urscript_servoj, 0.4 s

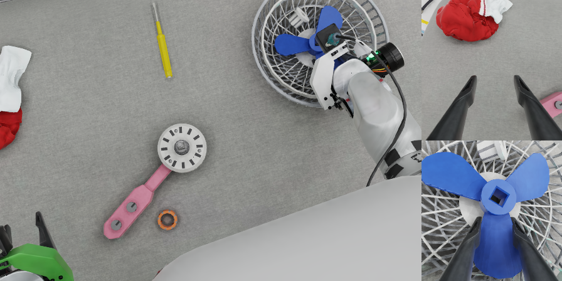R joints -40 -19 17 55 12 7 18, 382 -235 27, 71 -2 -70, 19 -96 21, 30. L joints 9 52 -10 -28 -48 30 26, 260 261 132, 82 5 -57, 6 -100 0, 41. Camera 159 37 797, 19 -6 -98, -32 -95 0
servoj([-0.7062, -0.3235, 0.2994, 0.9515, 0.2020, 0.1137, 0.3183]) # right
rq_move(69) # right
servoj([0.1589, 0.9016, -0.1760, -0.4817, -0.8319, 0.5166, 0.4560]) # left
rq_move(2) # left

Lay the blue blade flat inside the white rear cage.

servoj([-0.7064, -0.3263, 0.3017, 0.9488, 0.2012, 0.1277, 0.3180]) # right
rq_move(0) # right
rq_move(0) # left
